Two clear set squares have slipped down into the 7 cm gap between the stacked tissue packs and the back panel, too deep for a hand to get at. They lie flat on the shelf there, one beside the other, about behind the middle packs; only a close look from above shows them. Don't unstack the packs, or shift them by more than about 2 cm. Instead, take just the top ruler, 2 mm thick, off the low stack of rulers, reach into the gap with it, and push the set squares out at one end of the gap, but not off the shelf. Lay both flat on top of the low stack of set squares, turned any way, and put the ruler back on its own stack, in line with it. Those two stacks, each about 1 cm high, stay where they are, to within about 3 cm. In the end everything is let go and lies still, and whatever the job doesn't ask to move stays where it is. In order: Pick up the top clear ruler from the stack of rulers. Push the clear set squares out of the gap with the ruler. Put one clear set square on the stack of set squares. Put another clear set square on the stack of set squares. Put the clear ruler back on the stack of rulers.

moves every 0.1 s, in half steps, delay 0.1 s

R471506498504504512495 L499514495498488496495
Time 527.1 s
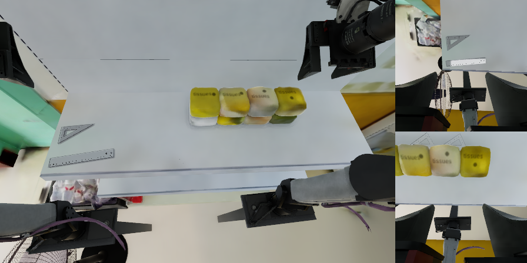C562 R582581337496588548600499510087 L406580320495586551600500509087

R439512496506510525495 L496526491495476492495
R431510493508510529500 L497528489495474492500
R416504489510514537494 L496522488499468495494
R408502489513516541494 L493522484499464495494
R417504487509514538500 L492516483500468496500
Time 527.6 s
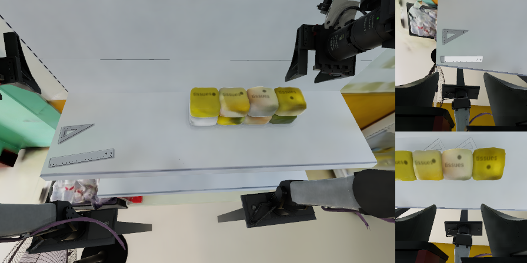C562 R572585338487584553599512505078 L406587318495590543597494524077

R415506486507516539494 L490518485500466496494
R410506487507518542494 L489520484500462496494
R417506487507516539500 L487518483499464497500
R418504485506516541494 L486520484499462497495
R413506485506518544494 L484522483499460497495
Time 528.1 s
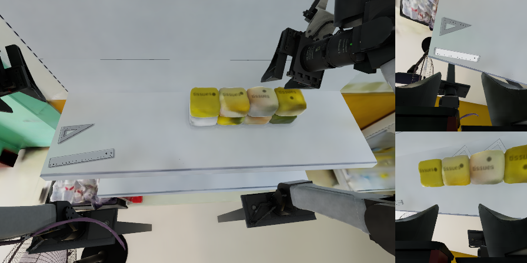C562 R557588337475576560595531500071 L406593316492592537591491541071

R422506485502516539500 L486518484501464498500
R423508484502518539494 L486520484501464498494
R420508489504518540494 L486522484500462496494
R431508486502518536500 L487518483499466497500
R433510487502520536494 L486520484499464497494
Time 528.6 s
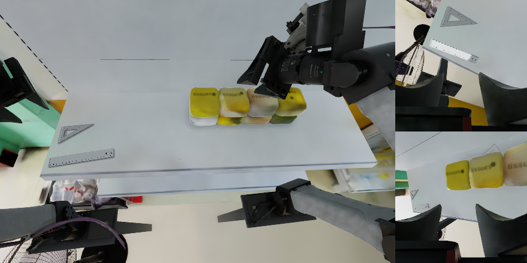C562 R539591335460564566584555497062 L405601313490595529578489561062

R428512491505522538494 L486524484499462497494
R438512490504522533500 L485520486501464498500
R442516491501524533494 L486522484499464497494
R439516493503524534494 L486522484499462497495
R446516493503522530500 L488520486498466499500
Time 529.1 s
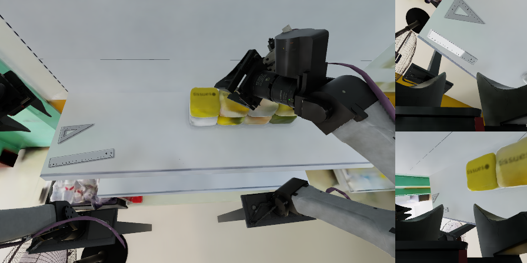C562 R522594333452550572569572495051 L405607310490597522564489576052

R447522491503522530500 L487522487498464499494
R443522493504524533500 L487524487499462497494
R451524491503522530500 L485522486498464499500
R450530493501524529500 L487522487498464499495
R445536495501524529500 L486526489498464499495
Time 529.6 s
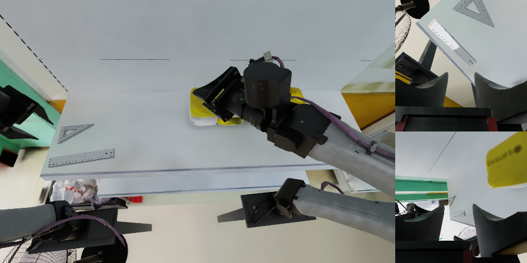C562 R510598331449538577554584495051 L404613308490598516548491587046

R450540493502522524500 L487524487498466499500
R453546493500522523500 L485526486498466499494
R451544491503522525500 L487528487498464496494
R452544490503520523500 L487526487498466496500
R453550488501520522500 L488526488498466496494
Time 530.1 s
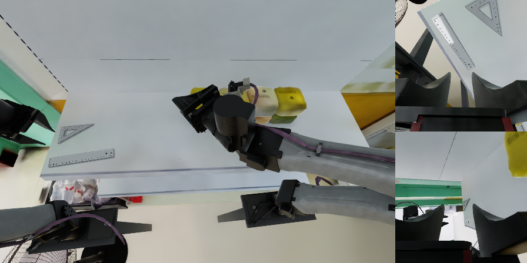C562 R495605327448524582536593496051 L403619305492599509528493596037

R451548489502520524500 L490528489498464496494
R455548489501520522500 L493530489496466495500
R455554489502520520500 L492530490496466495494
R453548488503520523500 L492530490497466493495
R456548487502518520500 L494530491495468492500
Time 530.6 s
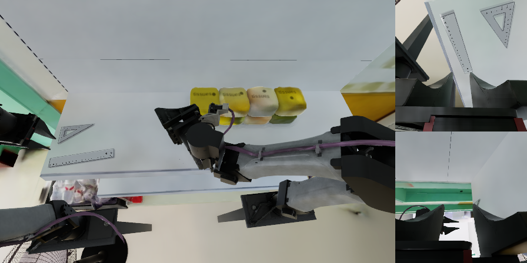C562 R482614324451512586519598497051 L402625302494600504508497600028

R473528495502514513500 L496524495497476493500
R472508499502514515500 L497520498499480495494
R468492499505512519500 L497520498498482496494
R464500494503510518500 L496520495498482496500
R471506494503508514500 L495518497498484496500
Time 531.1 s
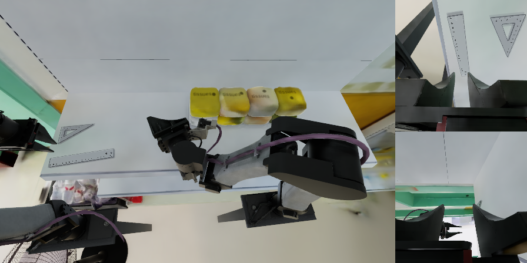C562 R475621322456506590510599498051 L402629301497600500494500600022

R474500496502506513500 L495516497498486496500
R475498494503506511500 L497514498499488497500
R475496494502506513500 L497514498499490497500
R476498493503504511500 L497512498499490497500
R478500494501504510500 L497512498499490497500
